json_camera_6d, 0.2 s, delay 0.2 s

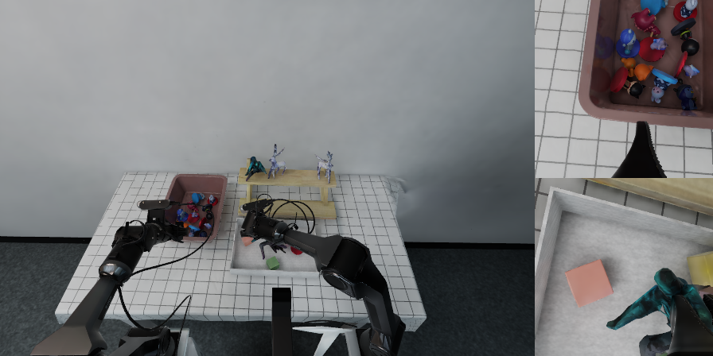R -6 186 875, 13 30 95, 97 -25 -6, 14. L -300 158 776, -2 10 99, 100 -1 2, 58. Camera 882, 1 -66 -76
{"right": {"position": [-0.006, 0.186, 0.875], "rotation": [-0.223, -0.921, 0.320, 0.966, -0.254, -0.058], "gripper": 0.014}, "left": {"position": [-0.300, 0.158, 0.776], "rotation": [-0.008, -0.994, 0.105, 1.000, -0.006, 0.024], "gripper": 0.058}}

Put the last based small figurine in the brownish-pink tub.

{"right": {"position": [-0.005, 0.205, 0.903], "rotation": [-0.232, -0.917, 0.325, 0.961, -0.267, -0.066], "gripper": 0.000}, "left": {"position": [-0.300, 0.158, 0.776], "rotation": [-0.008, -0.994, 0.106, 1.000, -0.006, 0.024], "gripper": 0.058}}
